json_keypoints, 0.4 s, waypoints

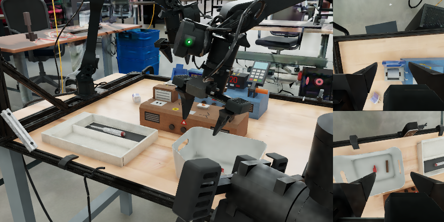R -239 -123 128, -15 21 -97, 18 97 18, 79. L 262 188 133, 26 -5 -97, -6 -100 4, 70. Camera -844 -372 426, 81 45 -38, 49 -87 -1
{"right": {"points": [-220.2, -148.1, 244.0, -247.4, -170.4, 119.1, -229.7, -74.9, 137.3]}, "left": {"points": [231.3, 194.1, 249.0, 259.1, 143.1, 134.8, 264.9, 232.3, 131.4]}}

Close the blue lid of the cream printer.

{"right": {"points": [-220.3, -148.0, 244.1, -247.5, -170.8, 119.1, -229.7, -74.4, 137.5]}, "left": {"points": [234.6, 193.9, 237.1, 262.7, 147.2, 122.7, 267.8, 227.8, 119.7]}}
